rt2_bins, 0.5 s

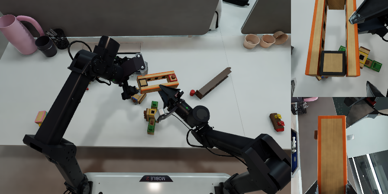R 363 -26 233, 69 71 15, -1 -20 98, 31. L 367 74 281, 22 -52 -82, -96 -27 -8, 82. Camera 2 7 865, 46 4 -89, 1 -100 -4

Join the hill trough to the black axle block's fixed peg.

0 127 127 122 128 128 128 255 128 128 126 128 128 128 14
